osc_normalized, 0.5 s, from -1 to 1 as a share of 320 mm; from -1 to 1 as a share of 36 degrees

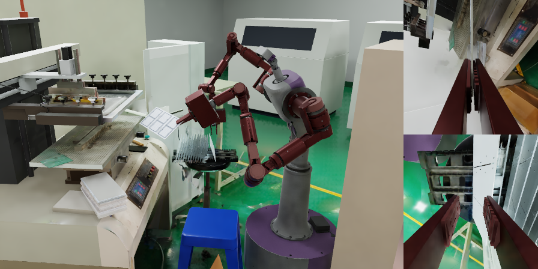R 332 -430 22, -6 0 -100, 99 -11 -6, 26. L 591 303 342, 87 -7 -50, -49 -30 -82, 1. Camera 651 1776 822, -10 -93 -34, -99 11 0

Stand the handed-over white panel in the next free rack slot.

[0.004, 0.005, 0.006, -0.006, 0.006, -0.011, 0.44, -0.050, -0.104, 0.079, -0.095, 0.089, 0.017, 1.00]
